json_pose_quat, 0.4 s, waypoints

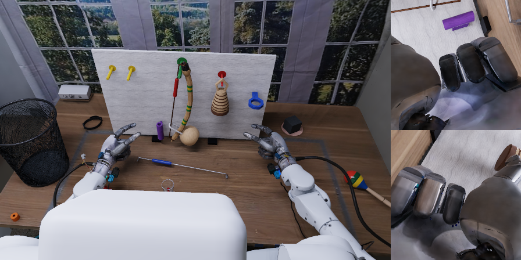R 626 -231 158, 41 91 -7, -80 40 45, 95, tips -59 -116 225, -58 -230 224, -17 -149 123, 4 -150 118, 19 -160 112. L 634 176 152, 37 -93 8, 84 29 -46, 94, tips -82 106 223, -87 221 220, -34 144 125, -13 145 122, 3 153 113. Camera -144 -37 954, 71 0 -71, 0 -100 0
{"right": {"position": [0.626, -0.231, 0.158], "rotation": [0.473, -0.243, 0.691, 0.490], "gripper": 0.095, "thumb": [-0.059, -0.116, 0.225], "index": [-0.058, -0.230, 0.224], "middle": [-0.017, -0.149, 0.123], "ring": [0.004, -0.150, 0.118], "little": [0.019, -0.160, 0.112]}, "left": {"position": [0.634, 0.176, 0.152], "rotation": [0.492, 0.236, 0.636, -0.546], "gripper": 0.094, "thumb": [-0.082, 0.106, 0.223], "index": [-0.087, 0.221, 0.220], "middle": [-0.034, 0.144, 0.125], "ring": [-0.013, 0.145, 0.122], "little": [0.003, 0.153, 0.113]}}

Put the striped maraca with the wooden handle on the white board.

{"right": {"position": [0.602, -0.324, 0.141], "rotation": [0.309, -0.313, 0.822, 0.363], "gripper": 0.082, "thumb": [-0.057, -0.123, 0.227], "index": [-0.055, -0.223, 0.226]}}
